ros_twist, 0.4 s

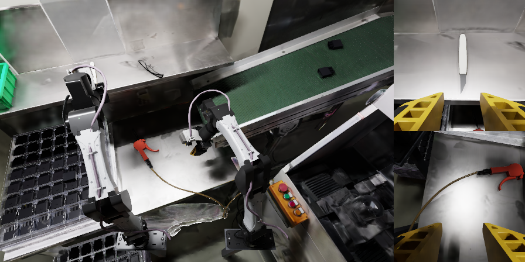R 323 29 223, -20 61 -77, 90 42 10, 44. L 435 384 454, 87 33 -36, 36 -93 0, 39. Camera -117 21 983, 57 -2 -82, -1 -100 2

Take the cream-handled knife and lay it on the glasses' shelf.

right_twist: {linear: {x: 0.000, y: 0.000, z: 0.000}, angular: {x: 0.00, y: 0.00, z: 0.00}}
right_gripper: {position: 0.045}
left_twist: {linear: {x: 0.003, y: 0.001, z: 0.000}, angular: {x: 0.00, y: 0.01, z: -0.01}}
left_gripper: {position: 0.040}
